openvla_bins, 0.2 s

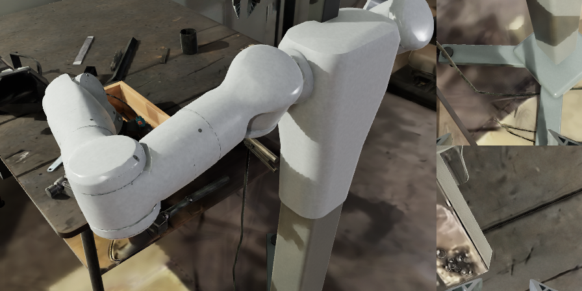R 72 -375 1314, -5 67 74, -96 16 -21, 23. L -149 51 1025, 48 52 71, 6 79 -62, 47. Camera 1107, 0 -79 -62

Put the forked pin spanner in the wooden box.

128 128 128 128 128 128 70 114 129 133 115 117 117 147
